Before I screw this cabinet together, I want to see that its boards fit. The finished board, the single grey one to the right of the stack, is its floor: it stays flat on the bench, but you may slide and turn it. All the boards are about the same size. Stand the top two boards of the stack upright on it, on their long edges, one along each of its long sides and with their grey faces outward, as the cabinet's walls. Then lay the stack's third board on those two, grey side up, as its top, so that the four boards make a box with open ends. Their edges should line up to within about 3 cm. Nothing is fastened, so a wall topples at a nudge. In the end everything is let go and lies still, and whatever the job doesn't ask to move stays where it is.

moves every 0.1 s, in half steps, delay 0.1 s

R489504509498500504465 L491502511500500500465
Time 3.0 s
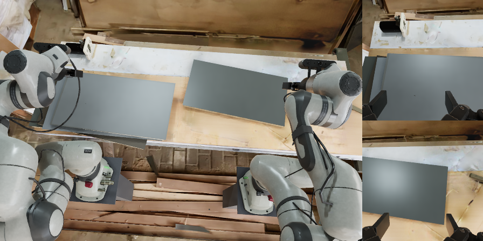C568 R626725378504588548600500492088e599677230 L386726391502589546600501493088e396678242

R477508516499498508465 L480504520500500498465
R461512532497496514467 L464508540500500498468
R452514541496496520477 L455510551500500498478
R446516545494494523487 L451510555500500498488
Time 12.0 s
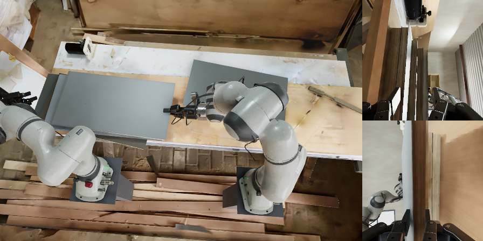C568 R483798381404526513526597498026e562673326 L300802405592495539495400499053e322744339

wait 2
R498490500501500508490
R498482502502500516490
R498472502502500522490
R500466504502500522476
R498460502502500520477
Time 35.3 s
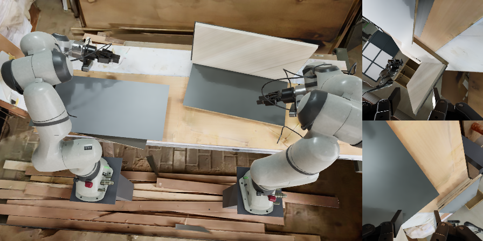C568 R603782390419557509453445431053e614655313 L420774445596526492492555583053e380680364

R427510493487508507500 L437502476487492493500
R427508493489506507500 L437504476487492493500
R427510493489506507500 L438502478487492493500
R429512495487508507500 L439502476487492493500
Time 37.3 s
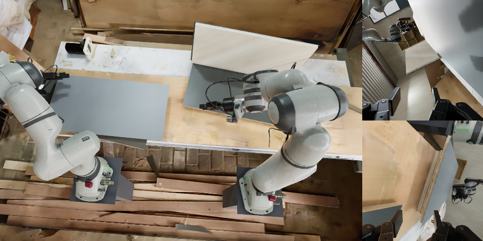C568 R528792383407537506463410475053e594660324 L352777420599504516490590541053e348694358

R429512495487506507500 L436500480487492491500
R429510495487506507500 L436502482487492493500
R429510495489506507500 L436502482487492493500
R431512495489508507500 L436500480487492493500
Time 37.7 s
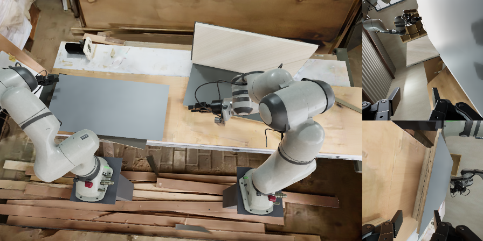C568 R515794382406533507467407484053e589662328 L340777416598501521492594533053e342699355

R429512495486506505500 L436502480487490493500
R431512495486506505500 L436502480489490493500
R429512497488506505500 L436500480489492493500
R431512495489508507500 L436500482487492491500
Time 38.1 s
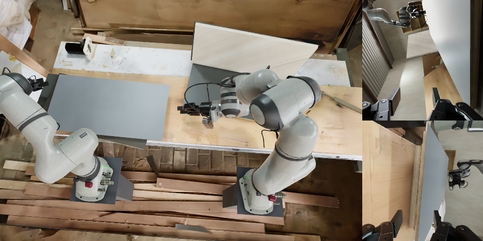C568 R500795380405529508471405494053e583666331 L327778411596499527495597523053e335704351

R431512495489508507500 L434500482487492493500
R460508498492504503500 L434502480487490493500
R488504499 L432504479487490493500
R506498503 L436506480487492491500
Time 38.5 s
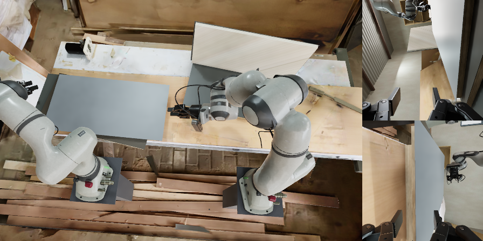C568 R489797380404526509474403501053e578669334 L311778406594497534499599511053e328712345

R506500499 L442522482489492493500
R502500496 L446536483489492493500
L452540485489492493500
L469548491494496497500
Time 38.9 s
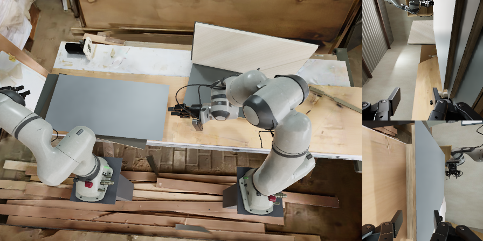C568 R489797380404526509474403502053e578669334 L300785401592496540503600502053e323722340

L488558497498498498500
L498562502
L496540500
L494524499
